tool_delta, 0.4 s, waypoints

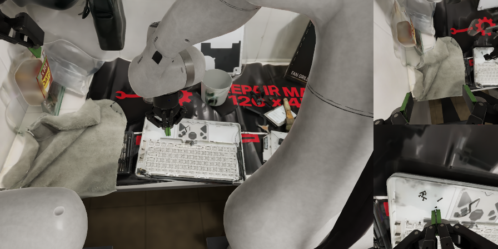R -20 664 533, 4 98 -17, 96 0 27, 3. L -318 324 441, -3 90 43, 100 0 7, 87. Camera 694, 5 76 65, 100 -6 0

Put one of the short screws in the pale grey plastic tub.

R495499479500500500497
